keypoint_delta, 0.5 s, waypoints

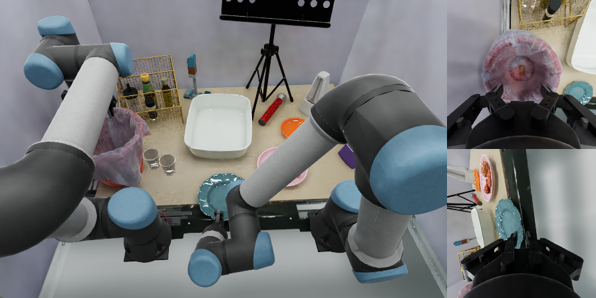R -18 821 409, 10 69 72, -10 73 -68, 22. L -412 580 663, 0 100 0, 99 0 11, 85. Camera 867, -1 75 67, 100 1 0

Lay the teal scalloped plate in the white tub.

R502513512500502497501496504 L500500500496500500504500500
